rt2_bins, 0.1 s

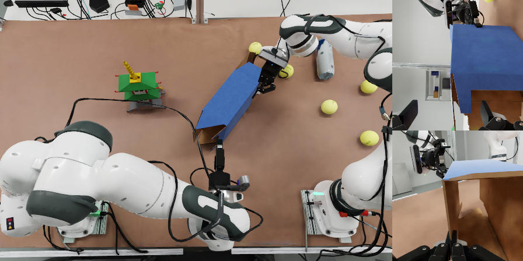R 427 -222 122, -78 57 -26, 61 79 -7, 4. L 177 -53 213, 100 -3 -6, -6 -3 -100, 89. Camera -81 21 1039, 35 1 -94, 0 -100 -1

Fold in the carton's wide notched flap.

0 128 128 128 128 128 128 255 134 129 130 128 129 128 0
